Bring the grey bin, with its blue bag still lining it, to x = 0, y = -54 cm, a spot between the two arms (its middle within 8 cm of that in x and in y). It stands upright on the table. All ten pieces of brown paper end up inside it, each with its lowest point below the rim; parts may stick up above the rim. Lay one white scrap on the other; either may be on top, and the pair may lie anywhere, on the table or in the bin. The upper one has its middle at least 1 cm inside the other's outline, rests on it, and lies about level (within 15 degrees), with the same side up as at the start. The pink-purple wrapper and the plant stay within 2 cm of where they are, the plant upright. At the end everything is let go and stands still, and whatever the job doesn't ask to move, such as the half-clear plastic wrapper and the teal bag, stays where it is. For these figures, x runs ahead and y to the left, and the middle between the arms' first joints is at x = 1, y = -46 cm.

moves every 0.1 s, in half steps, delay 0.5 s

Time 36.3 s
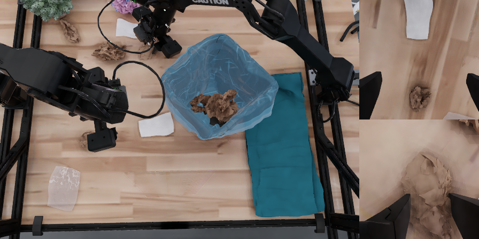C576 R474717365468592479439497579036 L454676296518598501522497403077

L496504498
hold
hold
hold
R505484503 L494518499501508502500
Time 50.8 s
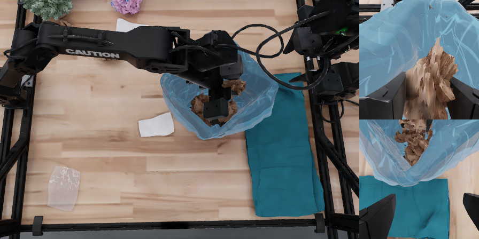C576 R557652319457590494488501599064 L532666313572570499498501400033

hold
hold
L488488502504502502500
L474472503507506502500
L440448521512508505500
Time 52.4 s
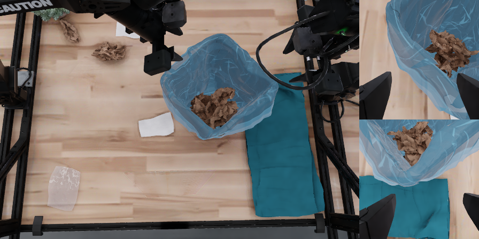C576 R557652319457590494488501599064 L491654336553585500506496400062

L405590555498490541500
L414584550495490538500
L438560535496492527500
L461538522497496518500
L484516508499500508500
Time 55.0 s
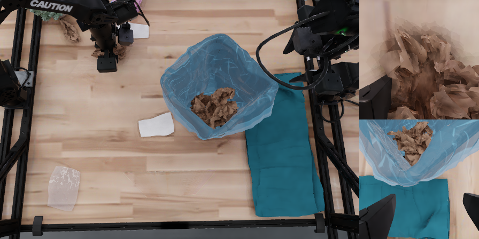C576 R557652319457590494488501599064 L444718359499600500507500400051

hold
hold
L500482500
L500466500
L504426499505494493490
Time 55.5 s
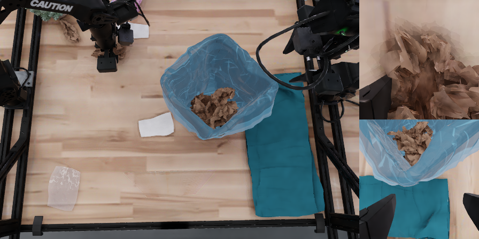C576 R557652319457590494488501599064 L444718359498600500507500400051

L507398496507490489490
L536384484508492478490
L561384470508496472490
L579390458507500468490
L585392456506502466490
L588396453502504465490
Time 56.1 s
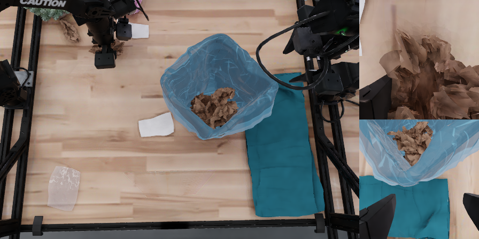C576 R557652319457590494488501599064 L445708359501600501509501400051

L590398452502502465490
L590400449499502464490
L590402446498504466490
L595408445496504467490
L598412443495502465490
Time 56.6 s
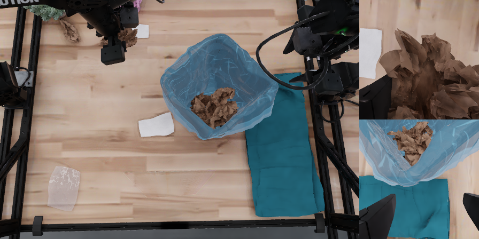C576 R557652319457590494488501599064 L462680350525597507511504401051

L602420439493502467490
L606428436494502468490
L609454434493504472490
L610476435494504474490
L608516445499506483490
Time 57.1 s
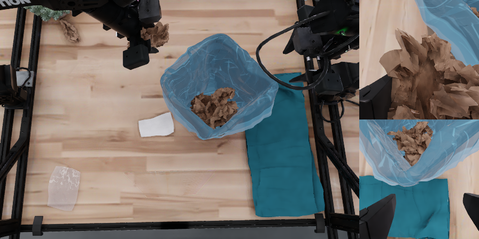C576 R557652319457590494488501599064 L485657337553585505509500400051

L603546449504508489490
L591566459508508494490
L580572471511508494490
L554554484509506495490
L534536490506504498490
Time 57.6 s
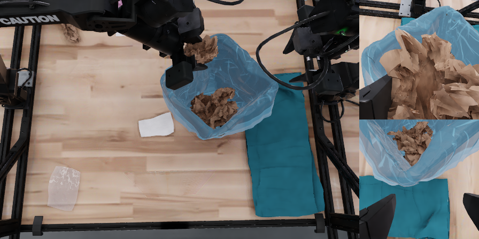C576 R557652319457590494488501599064 L513646321572570499505493400051

L516512497503502497530
L506502498502502499530
L500498500500500500526
L500498500500500500507
hold
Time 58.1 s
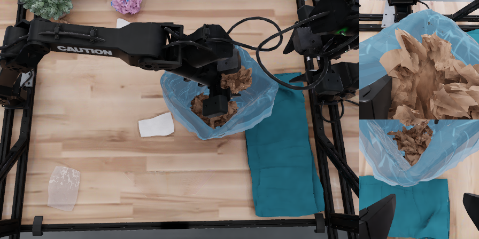C576 R557652319457590494488501599064 L532662313575566498498499400051

hold
hold
hold
L485490504503502503500
L468482508507504505500
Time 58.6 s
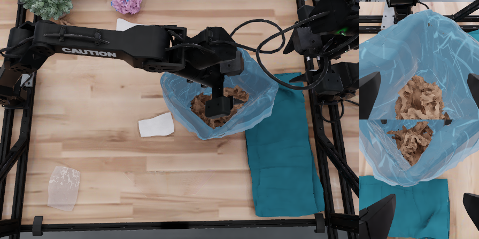C576 R557652319457590494488501599064 L532662313575566498498500400079

L432466525512508511500
L403454539514512514500
L382458556515512519500
L376466561514512520500
L373488566516510523500
L370504569518510524500
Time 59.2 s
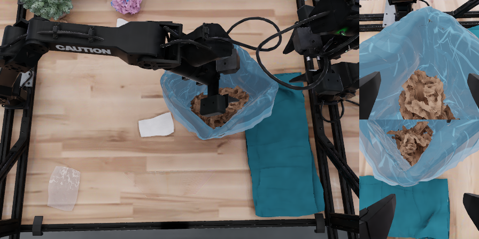C576 R557652319457590494488501599064 L528660314574568499496503400079

L373530566524514529500
L376546566530518533500
L379562564531522537500
L380568562530524540500
L381570560527528542500
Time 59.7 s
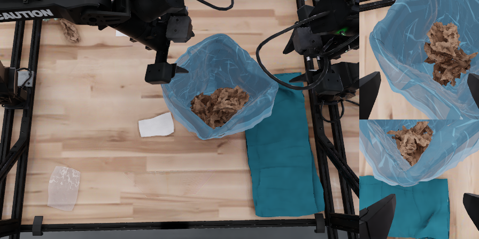C576 R557652319457590494488501599064 L496651330560580502483515403079

L382570561526528544500
L381572560521528545500
L382572558519528544500
L381572557511526545500
L381570557509524545500
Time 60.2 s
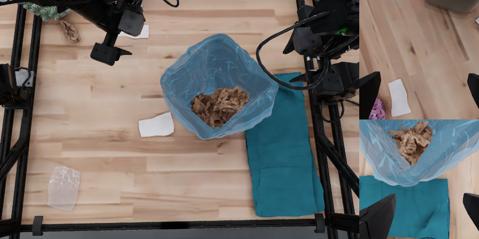C576 R557652319457590494488501599064 L465665346534593513457528414079

L387564552503522541500
L396558547501518538500
L427540531499512527500
L454524520497508518500
L481510508498504507500
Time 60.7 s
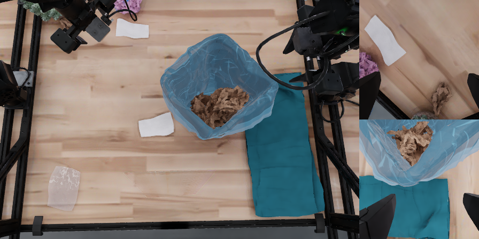C576 R557652319457590494488501599064 L435682361502598520429516431079

L494504502
hold
hold
hold
hold
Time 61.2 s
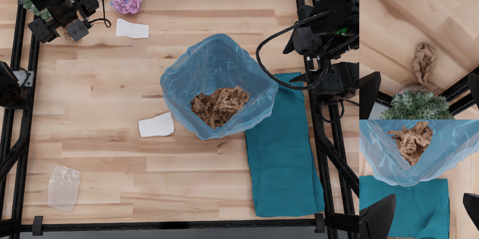C576 R557652319457590494488501599064 L418691368484597520421500439079

L490512513501498502495
L480526527501496502495
L466560544
L455586555501502502500
L463598546500506500500
L476598530500508500500
L490572516
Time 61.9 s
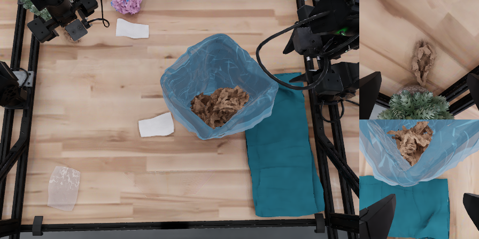C576 R557652319457590494488501599064 L417694371484597520422500438075

L492546509
L495520504498500501460
L497508500498500501460
L500500500500500500460
L500500500500502500460
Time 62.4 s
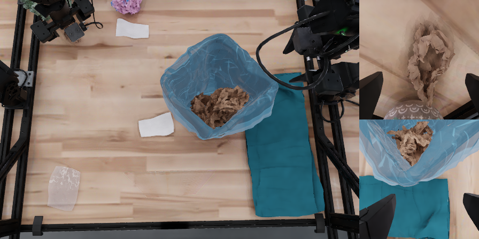C576 R557652319457590494488501599064 L409715381485597522420501441075

L500502500500500500469
L501500502500500500470
L500500500500500500470
L500500500500500500470
hold
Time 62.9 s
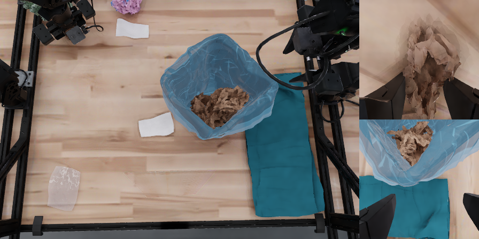C576 R557652319457590494488501599064 L408717380485597521419500441031

L504488489
L511474478
L530444455502498493490
L541420437504494489490
L568410431506494479490
L585410433508496472490
L601414440507498468490
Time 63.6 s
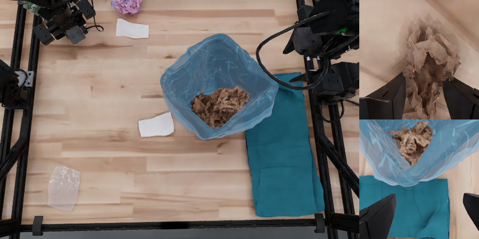C576 R557652319457590494488501599064 L409715379485597521419500441031

L606418443504498468490
L609420444502496465490
L610420445499496464490
L609420446496494464490
L609420446493492464490
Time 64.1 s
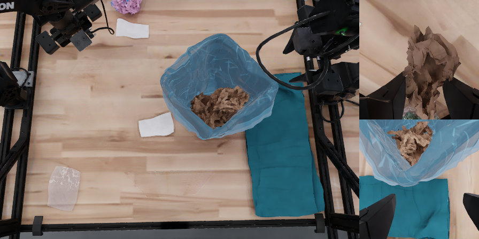C576 R557652319457590494488501599064 L427695363501597526423517439031

L609420444491492464490
L609420444488492463490
L609420444487492462490
L610420445485490463490
L609420444484490464490
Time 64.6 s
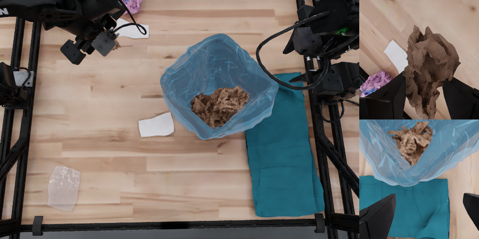C576 R557652319457590494488501599064 L452677351525593526433536436031

L608422442481490464490
L611428442477490462490
L614432440474488462490
L612454441468486467490
L611474442463484471490
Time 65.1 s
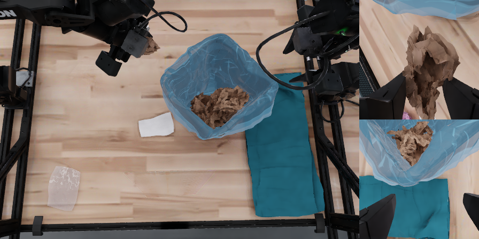C576 R557652319457590494488501599064 L480658337551584520452547426031

L604518453456480482490
L601552458450478490490
L587576467452478495490
L575582477457478499490
L550560485472486500490
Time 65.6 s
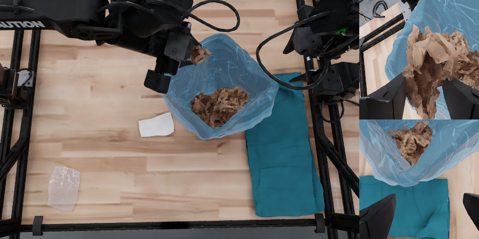C576 R557652319457590494488501599064 L511644321574567509477538410030

L531538490483490501490
L515512496493496501533
L504504499497500500533
L500498500500502500529
L499500498500500500509
